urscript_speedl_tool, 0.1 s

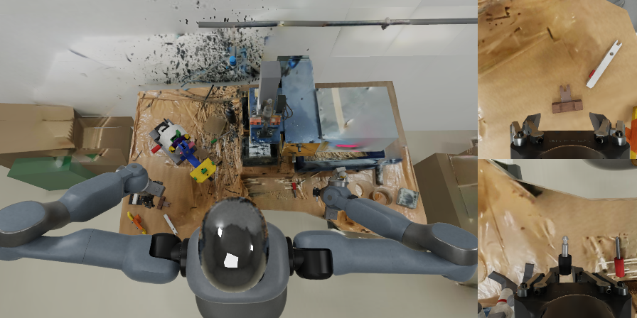R 353 1234 313, 4 94 33, -100 1 8, 19. L -377 1185 271, -1 100 0, -35 -1 -94, 75. Camera 1283, -1 93 36, 100 1 0

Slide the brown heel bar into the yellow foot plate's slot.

speedl(in_tool([0.000, 0.000, 0.000, 0.00, 0.00, 0.00]), a=5) # right
rq_move(247) # right
speedl(in_tool([-0.002, 0.003, 0.026, -0.03, 0.01, -0.07]), a=5) # left
rq_move(67) # left
